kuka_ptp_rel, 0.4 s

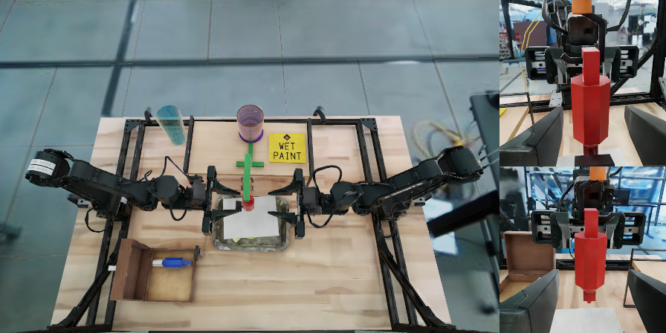R joints 13 75 29 45 14 -2, -43 -60 246, 3 100 0, 100 -3 4, 49. L joints -8 81 32 48 -4 0, -39 40 245, -3 -100 1, -100 3 -2, 45. Camera -300 -7 1038, 42 1 -91, 0 -100 -1

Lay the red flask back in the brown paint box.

R: GRIP(49.8)
L: PTP_REL {A1 0.18, A2 5.25, A3 4.44, A4 0.66, A5 -0.33, A6 -1.41}
L: GRIP(45.7)
